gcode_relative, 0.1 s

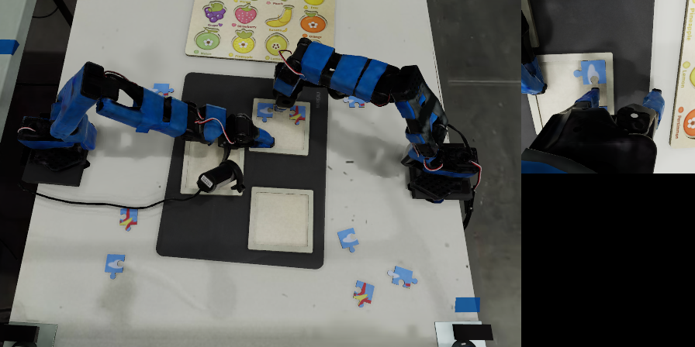R 120 -52 26, 5 12 -99, 100 -4 5, 62. L 34 -39 28, 8 -87 -48, -5 48 -88, 2. Camera -266 -31 681, 33 1 -94, 7 -100 2

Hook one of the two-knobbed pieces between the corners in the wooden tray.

T1 G91 G1 X0.0 Y0.9 Z1.0 A0.0 B0.0 C0.0 S62.4
T2 G91 G1 X0.0 Y0.0 Z0.0 A0.0 B0.0 C0.0 S1.4
